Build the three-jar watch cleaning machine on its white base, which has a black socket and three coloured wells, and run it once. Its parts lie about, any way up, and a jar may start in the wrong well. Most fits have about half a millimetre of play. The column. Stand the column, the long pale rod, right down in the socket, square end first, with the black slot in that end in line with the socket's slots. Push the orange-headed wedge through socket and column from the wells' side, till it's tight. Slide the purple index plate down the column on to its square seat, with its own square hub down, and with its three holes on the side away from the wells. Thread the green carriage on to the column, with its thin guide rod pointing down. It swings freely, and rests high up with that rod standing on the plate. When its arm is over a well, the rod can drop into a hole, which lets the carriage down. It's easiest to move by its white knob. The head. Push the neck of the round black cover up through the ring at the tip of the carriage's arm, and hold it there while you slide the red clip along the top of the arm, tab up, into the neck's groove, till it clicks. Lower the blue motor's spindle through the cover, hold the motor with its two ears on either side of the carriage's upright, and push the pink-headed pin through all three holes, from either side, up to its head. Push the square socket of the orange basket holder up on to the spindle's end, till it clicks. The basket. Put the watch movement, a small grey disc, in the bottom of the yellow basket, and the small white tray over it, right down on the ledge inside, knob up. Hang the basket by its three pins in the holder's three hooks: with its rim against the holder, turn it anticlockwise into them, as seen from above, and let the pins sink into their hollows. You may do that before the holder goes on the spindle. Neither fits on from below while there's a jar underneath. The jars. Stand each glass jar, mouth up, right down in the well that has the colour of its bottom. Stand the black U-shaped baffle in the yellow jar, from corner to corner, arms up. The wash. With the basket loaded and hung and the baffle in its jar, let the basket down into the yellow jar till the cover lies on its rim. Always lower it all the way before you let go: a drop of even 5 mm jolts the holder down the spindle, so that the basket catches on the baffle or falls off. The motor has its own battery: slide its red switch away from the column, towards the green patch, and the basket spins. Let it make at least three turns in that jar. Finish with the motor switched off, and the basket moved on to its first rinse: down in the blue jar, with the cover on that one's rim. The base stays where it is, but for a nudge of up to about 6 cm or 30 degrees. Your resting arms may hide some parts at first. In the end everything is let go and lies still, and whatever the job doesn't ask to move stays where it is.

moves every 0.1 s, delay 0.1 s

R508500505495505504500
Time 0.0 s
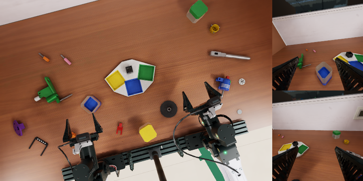C588 R555677261461508592592506539094 L446677232476504597597512523094

R516499511491511508500
R522501516485515513492
R526495518484518518492
R529493520483520520491
R528496520482520521495
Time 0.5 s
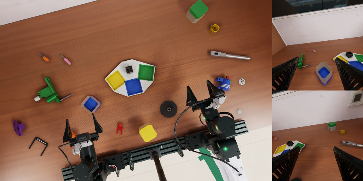C588 R562683266473525593595520522086 L446677232476504597597512523094

R527497520482520521493
R526497521483519521495
R525497521483519521493
R524497522483519521495
R523496522484519521493
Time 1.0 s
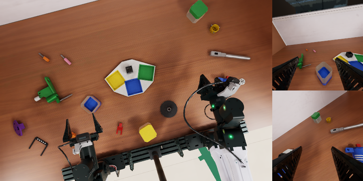C588 R576688274493550586590541484075 L446677232476504597597512523094

R523496523485519520495
R524496523485520520493
R524497524485520519495
R525497525485520519493
R525496526486520518495
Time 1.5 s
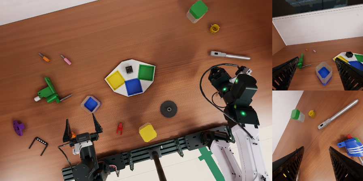C588 R587694281501574567569548446063 L446677232476504597597512523094

R525498527485521518494
R525499527485521518500
R527499527485521517500
R527500527485521517500
R527501527485521516500
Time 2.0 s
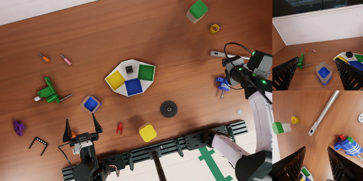C588 R599698288498591541540539417057 L446677232476504597597512523094

R527502527485521516500
R527503527485521516500
R528504528485522515500
R528505528485522515500
R527506527485521514500
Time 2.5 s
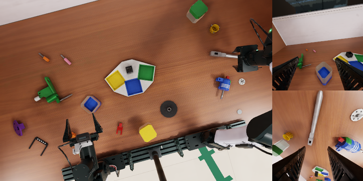C588 R610703295486598514509516402057 L446677232476504597597512523094

R523510524489518512500
R518514521492516509500
R507517513495510506500
R500518508498505503500
R498512505500503502500
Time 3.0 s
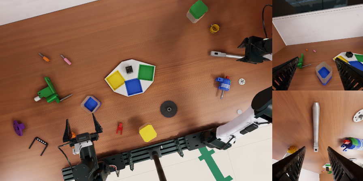C588 R617709301475597502489499401057 L446677232476504597597512523094

R498507503
R497507500
R497507500
R498507500
R498507500
R498507500
R498507500
R498507500
R498507500
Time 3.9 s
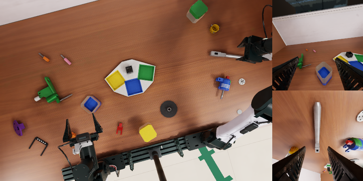C588 R618709302475597503487500401057 L446677232476504597597512523094

R498506499
R499503499
hold
hold
hold
R498511501500499500485
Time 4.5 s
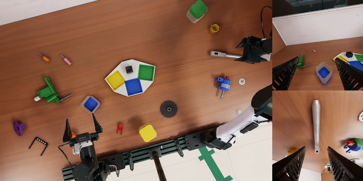C588 R617711302473596502487499401057 L446677232476504597597512523094

R495522502501499501485
R494526500500499501493
R494525497
R495519498
R496515499
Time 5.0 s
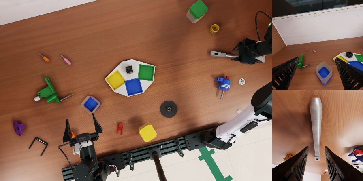C588 R617720302473596504486500401042 L446677232476504597597512523094

R497509499
R497504500
R497501501
R498500501
R498500501
R498500501
R498500501
R498500501
R498500501
R498500501
R498500501
R498500501
hold
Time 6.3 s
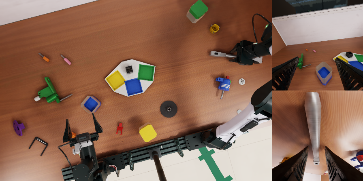C588 R616722301473596503487500401042 L446677232476504597597512523094

hold
hold
hold
R501499501500500500466
R501497501500500499466
R501497502500500499485
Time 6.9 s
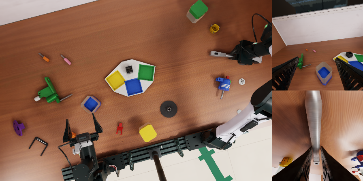C588 R616723302473596503487500401019 L446677232476504597597512523094

R501497502500500499493
R501496502501500499493
R501496502501500499493
R503478506503500498490
R506460512506500497490
R499452507507498495490
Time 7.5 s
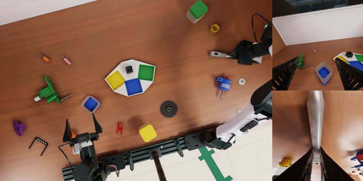C588 R616722301472596502487498401016 L446677232476504597597512523094

R493449504509495493490
R474451499514489489490
R460457496519484484490
R451464494521481482490
R450467491520481481490
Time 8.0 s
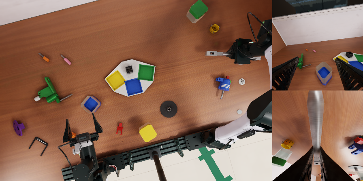C588 R604710302480597513500513401016 L446677232476504597597512523094

R454469489519482480490
R456470489519483480490
R457470490520483480490
R458470491521484479490
R459470492522484479490
